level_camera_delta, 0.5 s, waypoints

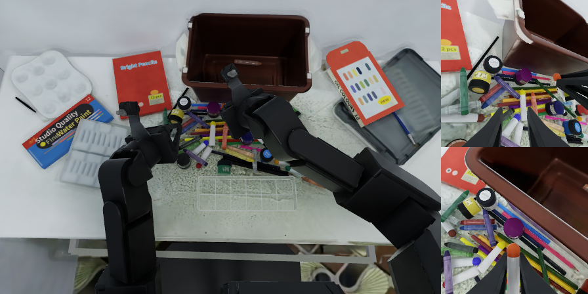R 23 636 314, -44 76 48, 79 7 61, 12. L -97 624 262, 42 52 74, 85 -52 -12, 25. Camera 731, 1 94 33, 100 -1 0

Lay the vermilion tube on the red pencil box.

R479473488481525532495 L528479488491508479501
